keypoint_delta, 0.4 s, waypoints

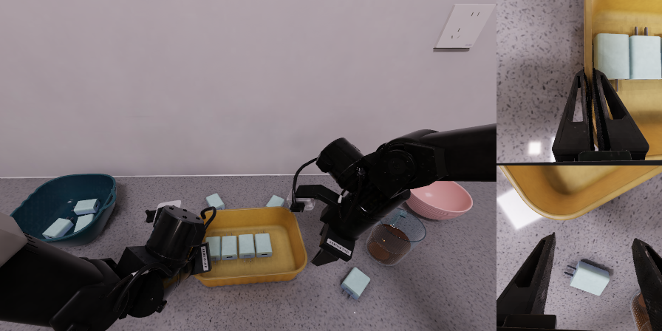R 142 394 234, -25 96 9, 44 3 90, 62. L -115 425 239, 7 73 68, 98 -16 8, 7. Camera 489, 0 64 77, 100 0 0

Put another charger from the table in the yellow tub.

R564517459493502526537499507 L500500500496501500505499500
